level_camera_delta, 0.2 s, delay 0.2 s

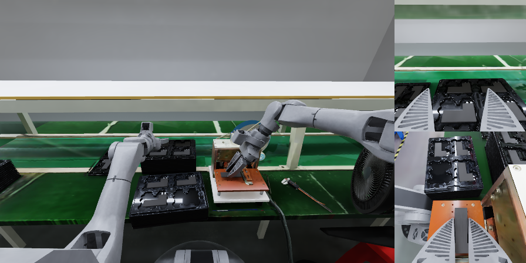R 159 510 575, -47 88 -1, -4 0 100, 28. L -222 446 759, -3 42 91, 100 1 3, 119. Base. Camera 657, 1 46 89, 100 -1 0

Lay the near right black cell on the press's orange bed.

R503505498499500500472 L500500500 B500500500
